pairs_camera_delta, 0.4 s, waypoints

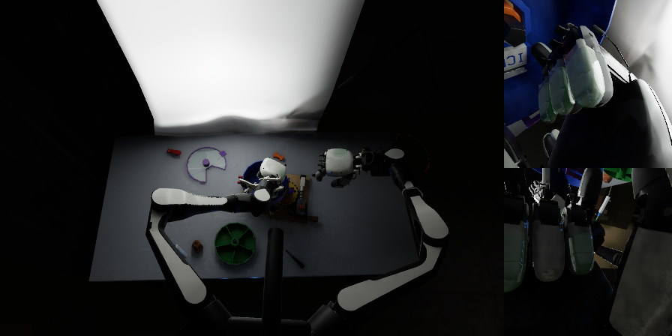R 267 48 1147, -34 84 42, 93 35 5, 35, tips 43 100 66, 49 43 74, 19 76 -1, 32 72 -13, 47 73 -29. L 77 68 1210, 22 45 86, 26 -88 39, 45, tips 12 -106 68, 18 -38 75, 9 -76 -4, 27 -74 -14, 44 -77 -30. Camera 1209, 0 -42 -91

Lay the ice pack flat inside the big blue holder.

R: position x=+0 y=+1 z=+1 rotation rx=+0.3 ry=-0.2 rz=-0.1 grip=+5 thumb thumb_x=+0 thumb_y=-2 thumb_z=+0 index index_x=+0 index_y=+1 index_z=+0 | L: position x=+2 y=+3 z=+3 rotation rx=-0.4 ry=-0.7 rz=+0.2 grip=-5 thumb thumb_x=+0 thumb_y=+0 thumb_z=+0 index index_x=+0 index_y=-1 index_z=+0 little little_x=+0 little_y=+0 little_z=+0
